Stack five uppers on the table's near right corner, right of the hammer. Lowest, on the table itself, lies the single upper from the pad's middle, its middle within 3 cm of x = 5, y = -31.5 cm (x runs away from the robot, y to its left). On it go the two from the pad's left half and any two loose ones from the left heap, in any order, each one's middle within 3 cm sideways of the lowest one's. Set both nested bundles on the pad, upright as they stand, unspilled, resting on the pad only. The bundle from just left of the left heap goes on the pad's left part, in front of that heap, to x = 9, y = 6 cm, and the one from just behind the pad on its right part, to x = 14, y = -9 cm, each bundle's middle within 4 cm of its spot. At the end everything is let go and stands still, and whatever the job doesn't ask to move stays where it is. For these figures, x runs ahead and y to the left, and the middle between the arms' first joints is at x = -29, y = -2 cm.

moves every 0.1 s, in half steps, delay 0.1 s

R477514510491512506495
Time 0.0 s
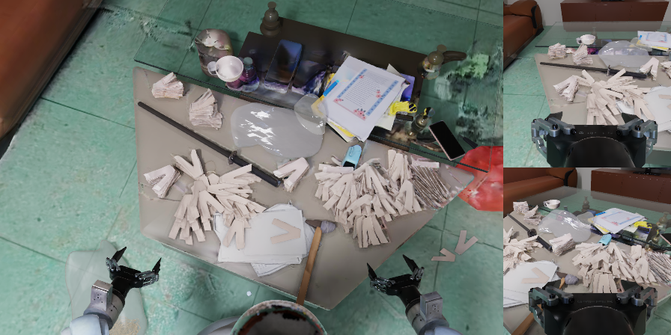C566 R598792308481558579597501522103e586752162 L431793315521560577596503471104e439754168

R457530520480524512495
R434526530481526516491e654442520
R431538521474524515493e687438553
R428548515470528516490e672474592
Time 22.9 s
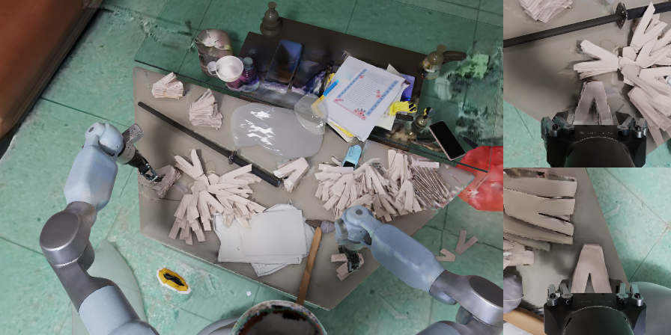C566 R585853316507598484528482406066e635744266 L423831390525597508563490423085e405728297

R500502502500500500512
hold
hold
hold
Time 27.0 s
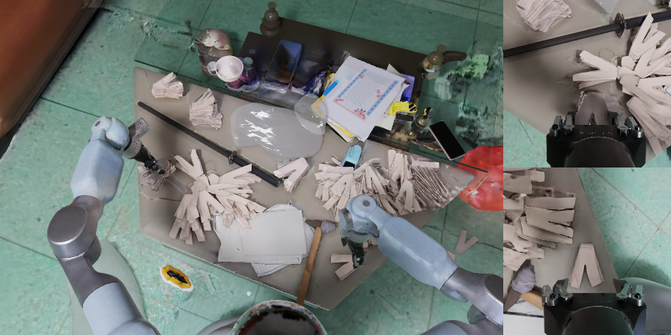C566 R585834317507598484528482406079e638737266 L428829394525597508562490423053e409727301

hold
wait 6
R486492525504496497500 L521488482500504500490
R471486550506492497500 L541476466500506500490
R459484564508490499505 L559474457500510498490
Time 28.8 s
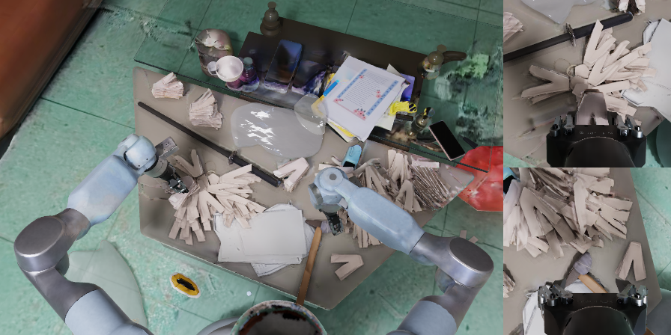C566 R567828345512599497541492409088e623737288 L452824374526596505553490416053e397718292

R467496565508490497500 L556502451500510500490
R467498565508492497500 L558502449500510500490
R465500563508492497500 L556502449500508500490e506464511
R467500565508492497500 L557500447500510500490
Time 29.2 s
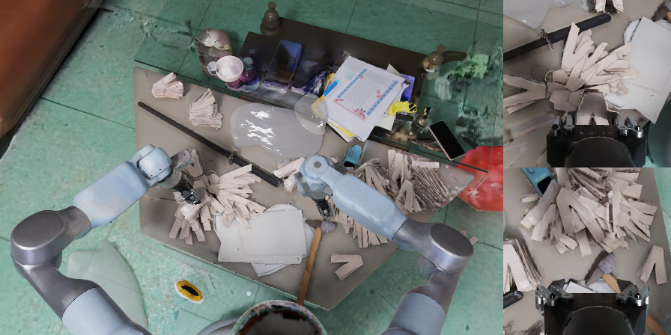C566 R559827358514599502547495412091e614737296 L463825364526596503549490413053e397711293

R467502563508490497500 L558500449500510500490
R467504565508490497500 L560502448498510500490e513476516
R467506565508492497500e447490534 L560504448498510500490e518476521
R467508565508492497500e445490532 L560506450500510500490
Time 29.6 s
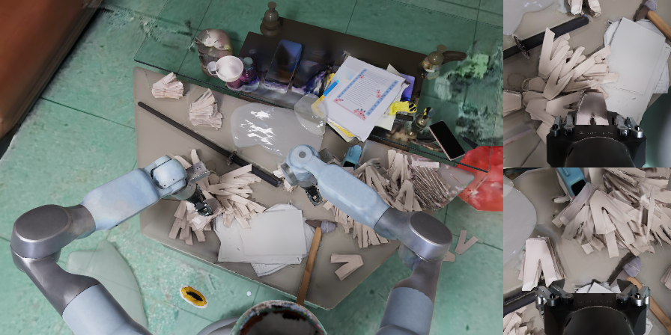C566 R552827371515599508553499415091e604737302 L474825355526597502544490411053e398706296

R469508565508492497500 L558510449500510500490
R469510563508492497500 L559514444498510498490
R469510565507492495500 L559518444498508498490
R469510565507492495500 L555522447498508500490e529496525
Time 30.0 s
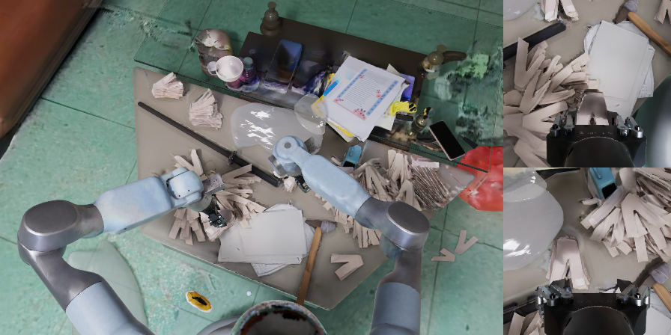C566 R544829383516598515559502419091e592736308 L485827346526597501539490408053e402706299

R471512562508492497500 L555524447498510500490e534494530
R489508539 L533514468500506500490
R503504514 L526514473500506500490
R505500505 L529520472e531490523
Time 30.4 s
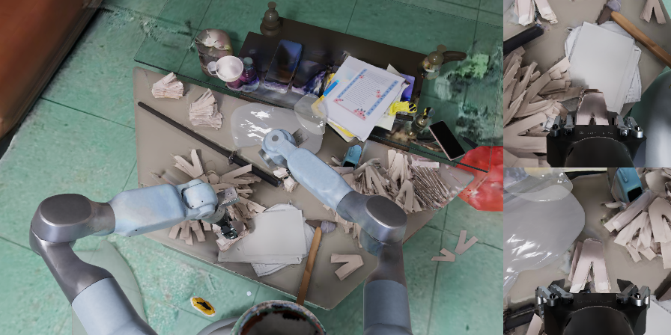C566 R538830392517597519562504422091e582735311 L493831339526597499534490407053e407705304

L535522467498506498490e538484530
L516512479500506500490
L506514491
L508518490e528488519
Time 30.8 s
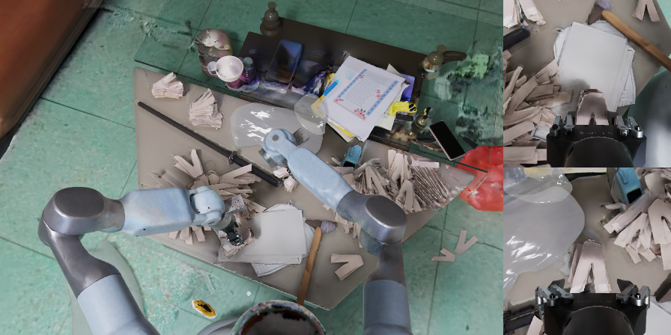C566 R539830393517597519562504422091e582735311 L498834334526596498531490406053e412704307

L508522490e537482524
L501516496
L500514500
L505512495e527486515
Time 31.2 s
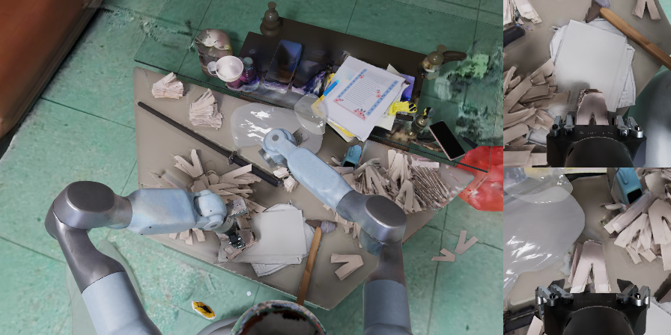C566 R539830393517597519562504422091e582735311 L499837333526596498531490405053e416702310

L505514493e534480518
L500512498
L500510500
L502506498500500500533
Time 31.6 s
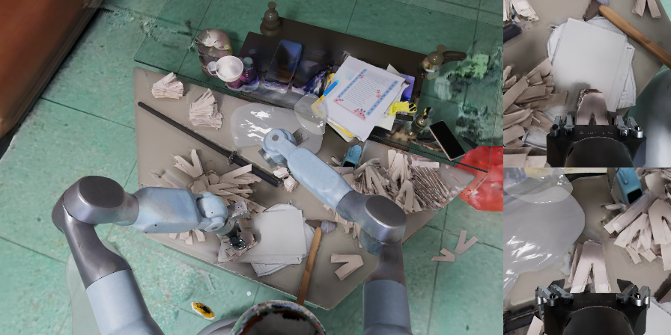C566 R539830393517597519562504422091e582735311 L500840333526596498531490405053e420700312

L503504495498500500533e513492506
L502502498498500500525e513492506
L500500500500500500508
hold
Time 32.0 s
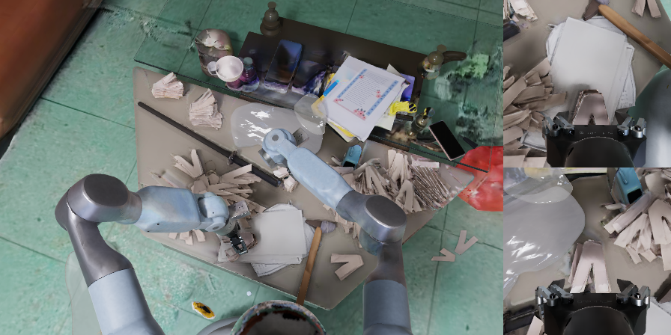C566 R539830393517597519562504422091e582735311 L500840332526596498531489406083e422699313

hold
hold
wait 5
R519508515500504500500 L498472500
R538518530500508500500 L496446501
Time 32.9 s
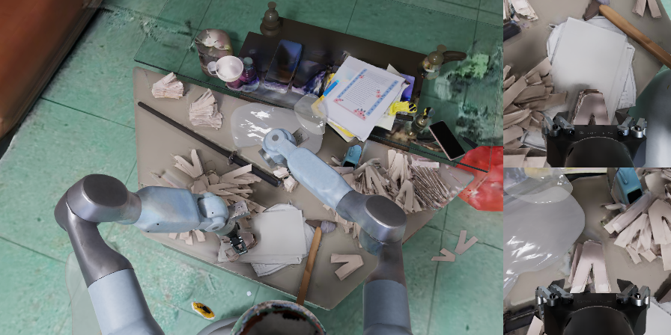C566 R539831393517597519562505422091e581735311 L500840332526596498531489406084e422698313

R540532527498508500500 L495428507
R528542517498506500500 L497426505e496432489
R513544504 L501454504e514444497
R508540499 L497484505
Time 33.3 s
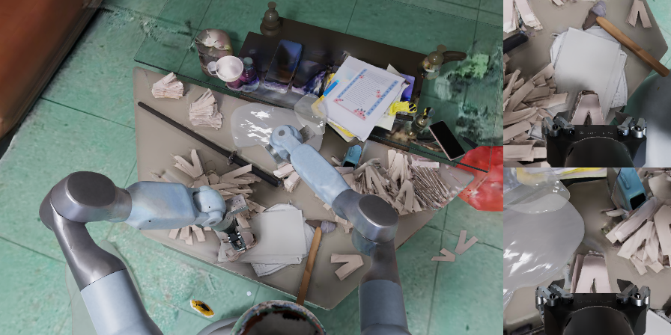C566 R544837399517597519560505420091e577737311 L500828332527596498532489406084e419689311

R506532497 L496500499
R501524496 Le521480506
R504512497500502500460 Le521480506
R502506498500500500460 L496498503
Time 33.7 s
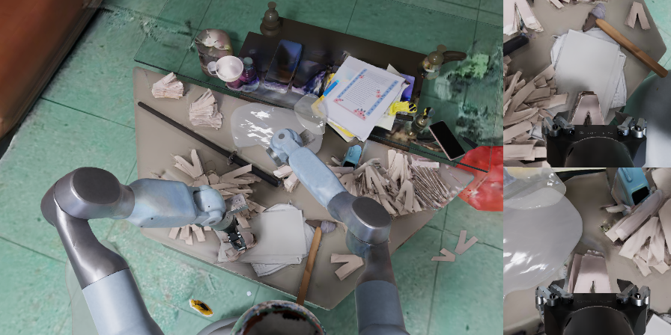C566 R545842398518597518559504419086e574739311 L499827332527596498532489406084e422685311

R502502498500500500464
R502504498500500500481
R502504498500500500481
R502502498500500500481
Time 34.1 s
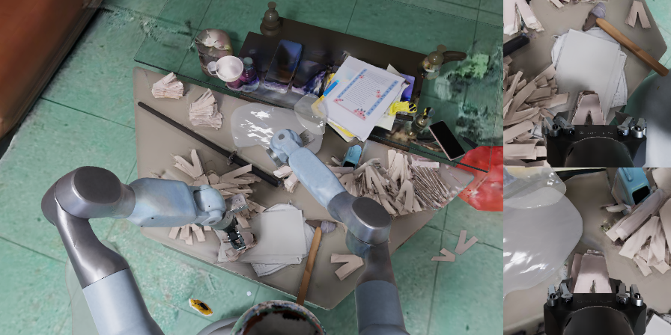C566 R545842399518597519559505420065e574739311 L499827332526596498531489406084e423684311

R502482498
R502466498e516496499
R498460502e514494501
R491474504 Le521484506
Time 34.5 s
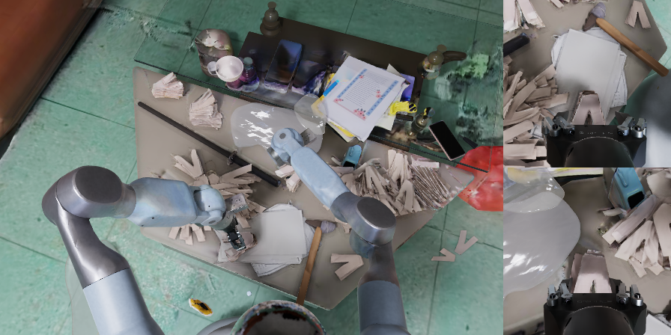C566 R546838398518597518559504420065e577738311 L499827332526596498531489406084e424684312

R494480503 Le523480506
R496478503 L496500503
R498476502
R496478503
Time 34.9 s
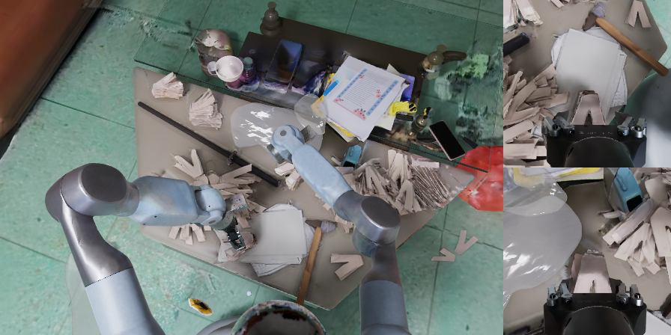C566 R546835398518597518559504420065e578737311 L499827332526597498531489406084e426682312

R496482503
R496484503 Le521484504
R498484500 Le521484504
R498484502 L496500503
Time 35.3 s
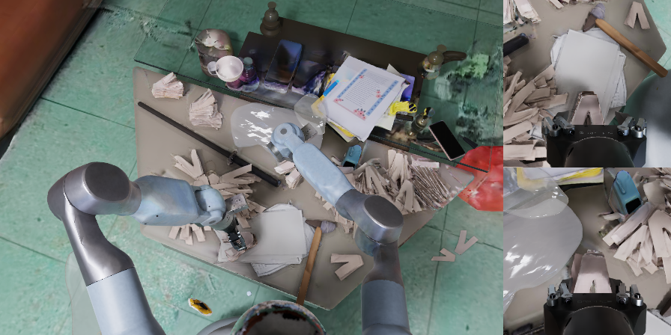C566 R546832398518597518559504420065e580736311 L499827332527596498531489406084e427681313

R496486503
R496492503
R498496502
R498496502
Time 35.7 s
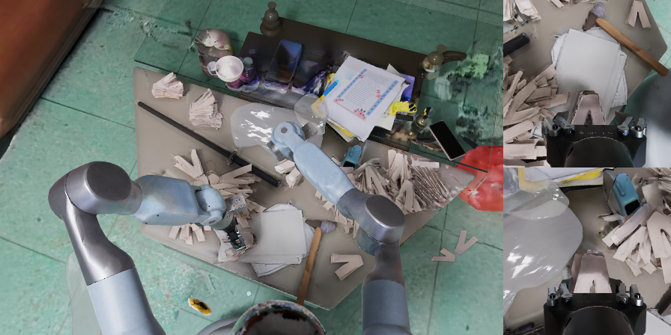C566 R546830398518597518559504420065e580736311 L499827332526596498531489406084e428680313

R498496500
R498496500
R498496502
hold
